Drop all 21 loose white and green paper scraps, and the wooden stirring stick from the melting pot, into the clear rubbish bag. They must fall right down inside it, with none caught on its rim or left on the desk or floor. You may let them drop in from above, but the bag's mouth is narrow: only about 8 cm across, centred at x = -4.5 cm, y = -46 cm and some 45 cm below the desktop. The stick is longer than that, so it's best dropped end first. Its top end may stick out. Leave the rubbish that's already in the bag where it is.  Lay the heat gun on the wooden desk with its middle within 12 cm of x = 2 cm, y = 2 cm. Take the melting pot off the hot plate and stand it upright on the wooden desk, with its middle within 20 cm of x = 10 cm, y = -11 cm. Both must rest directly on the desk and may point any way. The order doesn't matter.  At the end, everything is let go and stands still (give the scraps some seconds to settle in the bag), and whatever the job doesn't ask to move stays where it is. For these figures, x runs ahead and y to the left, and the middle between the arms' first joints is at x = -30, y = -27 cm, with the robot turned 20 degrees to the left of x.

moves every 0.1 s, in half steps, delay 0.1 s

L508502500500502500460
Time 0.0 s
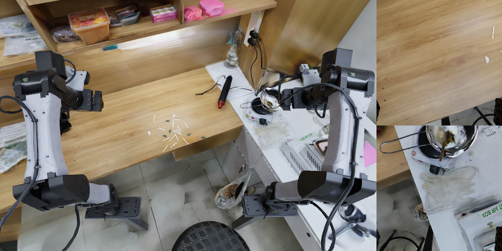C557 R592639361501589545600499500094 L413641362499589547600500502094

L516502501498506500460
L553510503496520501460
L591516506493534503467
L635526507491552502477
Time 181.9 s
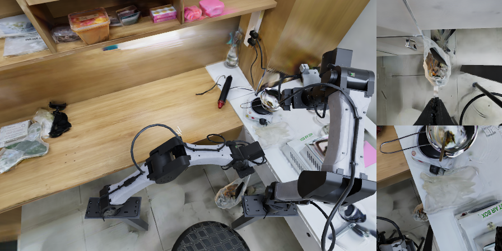C557 R592639361501589545600499500094 L565719332543590513531499405002

L533454511507504485500
L527460510507502487500
L517472506504502491500
L509480504
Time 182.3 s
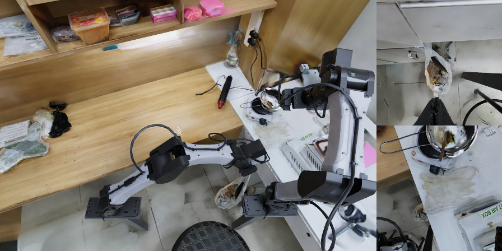C557 R592639361501589545600499500094 L569716333547587515530500405002

L506482501
L504484501
L502486500
L502488500
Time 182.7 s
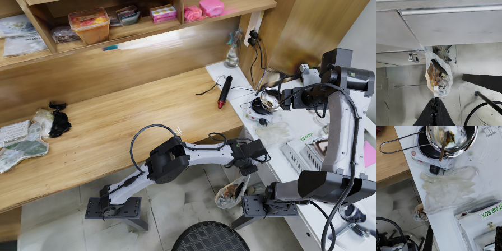C557 R592639361501589545600499500094 L569715333548587515529500404002

L500488500
L500488500
L500488500
L500490500
L502490500
L500490500
L500490500
L500490500
L500494500
hold
L498504500
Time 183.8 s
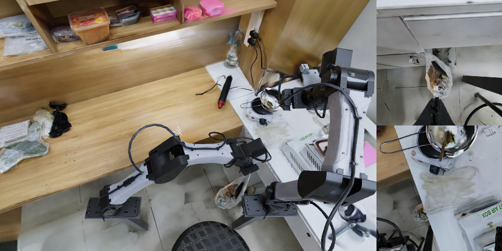C557 R592639361501589545600499500094 L570713334549586515529500404002

L498506500
L498506500
L491502502496496501514
L482498507493492503513
L447482522483472505508
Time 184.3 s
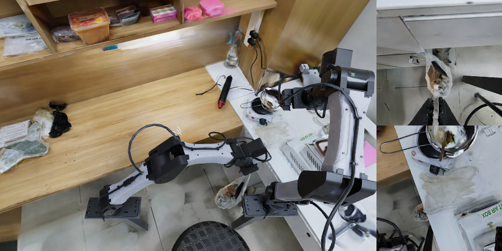C557 R592639361501589545600499500094 L570713334549586515530500405015

L409468536472454509500
L359452563459428512500
L328444581450410514500
L305460583445396517500
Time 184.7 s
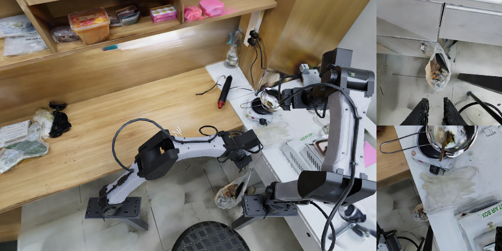C557 R592639361501589545600499500094 L555702343544588518555490417015

L298480571441390519500
L292514559440388522500
L291536551442386523500
L294546550446386524500
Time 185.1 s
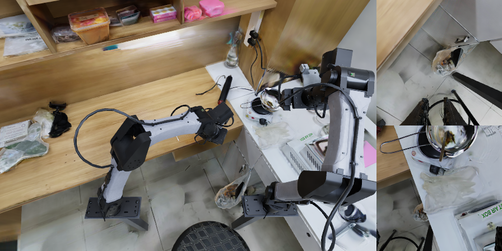C557 R592639361501589545600499500094 L525695361530593520591478464015

L299546547450386523500
L321546537457396522500
L339550526463406521500
L384562499467434522500
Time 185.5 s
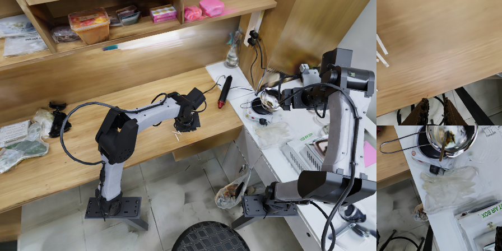C557 R592639361501589545600499500094 L498699374516597517596481520015

L417572479469456524500
L448566467473476523500
L461566463473486521500
L464564464475492521500
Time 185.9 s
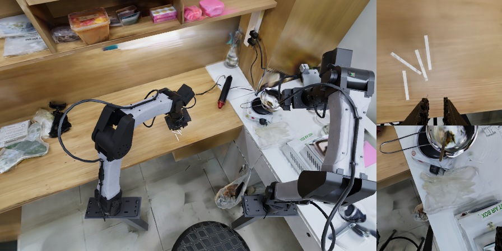C557 R592639361501589545600499500094 L492701376512598514591484537015

L466560465478494520500
L468554465478496520500
L468554467480496518500
L468552467480498518500
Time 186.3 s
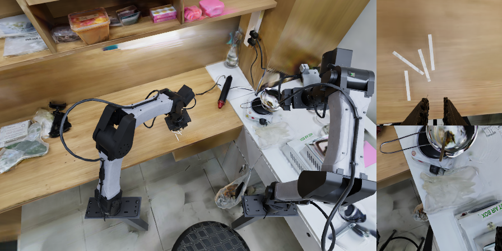C557 R592639361501589545600499500094 L491702375511599513591485538015

L468552467480498518500
L472548470480498516500
L477534475487498514500
L486514487493498507500
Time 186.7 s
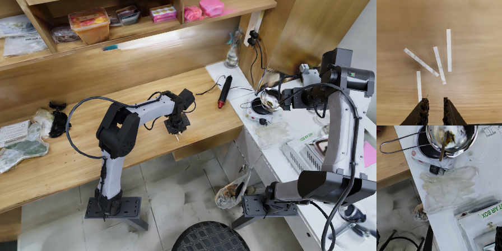C557 R592639361501589545600499500094 L488709372505600505592494540015

L495500497
L500496502
L502496502
L503496505
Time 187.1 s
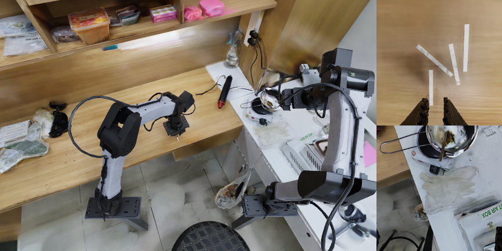C557 R592639361501589545600499500094 L487709370503600503591496540015

L503496505
L503496505
L503496505
L503496505
L501496504
L503496505
L504496503
L501496504
L502496502
L502496502
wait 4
L497508504500500502500
L495516505497500504500
L493526503495500505500
L490538498493500507500
L489538494493500507500
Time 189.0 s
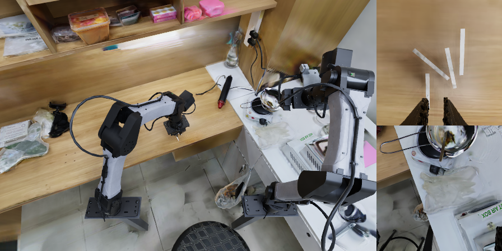C557 R592639361501589545600499500094 L487711371502600503591497541015

L491534494493500507500
L493524494495500505500
L495518497
L495512497
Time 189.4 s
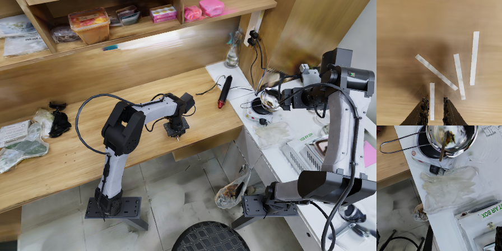C557 R592639361501589545600499500094 L487714371501600500591499541015

L494510499
L494510499
L494510499
L496510497
L496508497
L496506497
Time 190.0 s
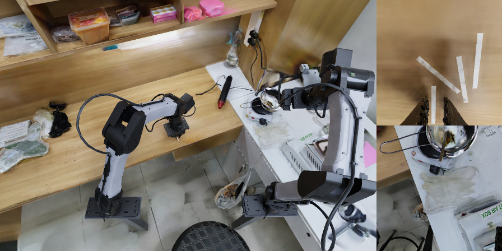C557 R592639361501589545600499500094 L487714371500600500591500541015

L498506498
L498506500
L498506498
L498506498
L498506500
L498506498
L498506498
L498504500500500502485
L498504500500500502485
L500506498
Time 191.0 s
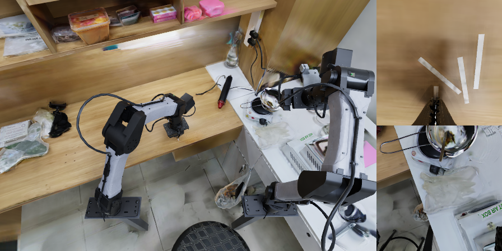C557 R592639361501589545600499500094 L486714371499600500591501541002

L500504498
L500506498
L500506498
L500506498
L500506498
L500504498
L500504498
L500504498
L500504498
L500504498
L500504498
L500496498500500498508
L500486498503500496500
L518448489511512488500
L537412481520522482500
L595402454526556473500
L656396438530586465500
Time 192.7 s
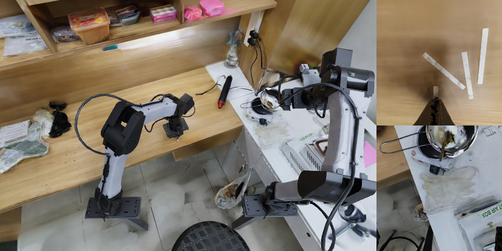C557 R592639361501589545600499500094 L488711368501600502594498535002

L702414423534610464500
L715432419532618464500
L719444426536618463500
L720462431538618463500
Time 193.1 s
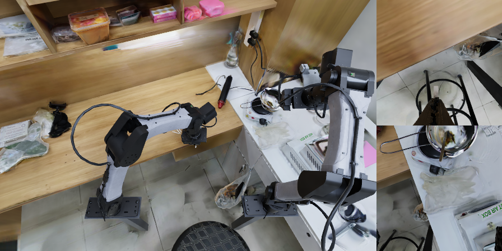C557 R592639361501589545600499500094 L516703354515598511597487478002

L717496426539618467500
L718516422543618468500
L707518428545610468500
L699510435546602466500
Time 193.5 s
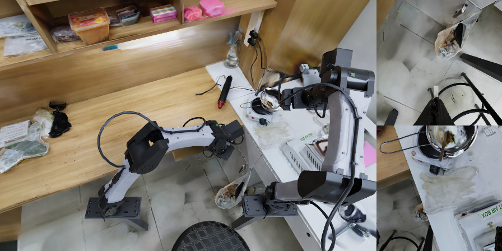C557 R592639361501589545600499500094 L545713341528595512568489427002

L669490453541582468500
L643474468537566467500
L601460484528544471500
L575454493521530476500
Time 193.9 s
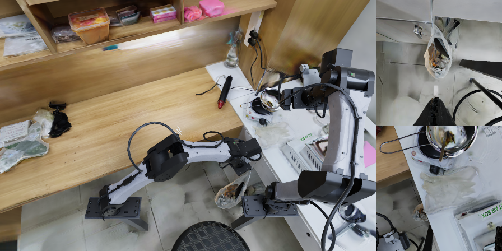C557 R592639361501589545600499500094 L561719334538592513540497408002

L558450498515518478500
L552450496511514478500
L546452493506510479500
L543454490506508481500
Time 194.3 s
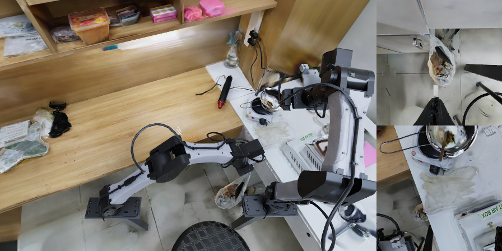C557 R592639361501589545600499500094 L564719335541590515533501406002

L541454490504508480500
L541454490504508480500
L538458492504506482500
L530460494503504484500
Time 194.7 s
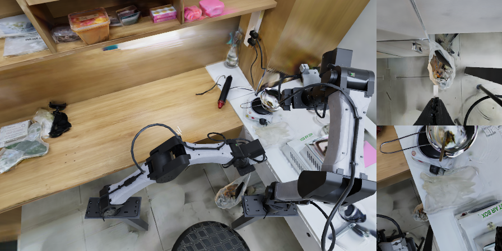C557 R592639361501589545600499500094 L567717334544588516531501405002

L521468496500504488500
L511478498499502494500
L504482501
L502482500
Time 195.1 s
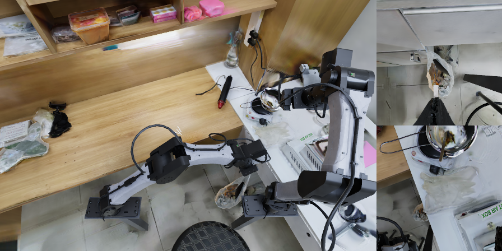C557 R592639361501589545600499500094 L570715334547587516530501405002

L500486500
L498488498
L498488498
L498488500
L498488500
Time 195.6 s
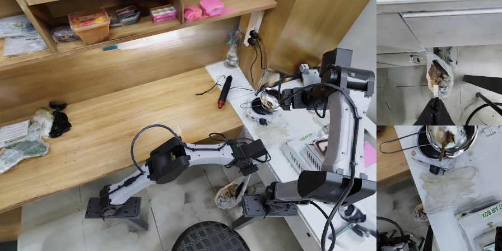C557 R592639361501589545600499500094 L570715334548586516530501405002

L498490500
L498494500
L496502501
L496506501
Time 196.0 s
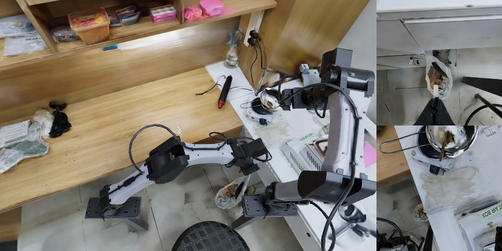C557 R592639361501589545600499500094 L570713334549586516530501405002

L496504501
L496504499
hold
hold
